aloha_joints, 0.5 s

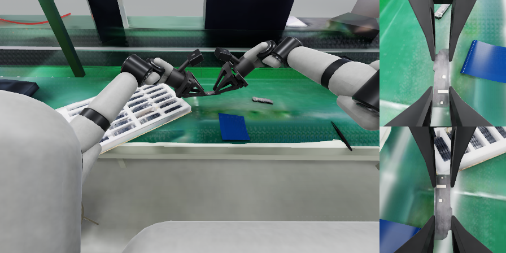R joints -59 19 -43 -51 16 -2 -82, 612 -38 81, -15 71 -69, 98 19 -1, 18. L joints -29 27 -21 -100 8 34 -65, 601 19 80, 16 -80 -57, -98 -21 1, 18. Torso joints 480. Base. Camera 64 59 457, 70 0 -72, 0 -100 1
[-0.508, 0.477, -0.372, -1.745, 0.142, 0.597, -1.131, 0.20, -1.025, 0.330, -0.756, -0.886, 0.271, -0.042, -1.436, 0.20, 0.480, 0.000, 0.000, 0.000]

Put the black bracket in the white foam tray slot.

[-0.508, 0.477, -0.372, -1.745, 0.142, 0.597, -1.131, 0.16, -1.025, 0.326, -0.756, -0.886, 0.271, -0.042, -1.435, 0.39, 0.480, 0.000, 0.000, 0.000]
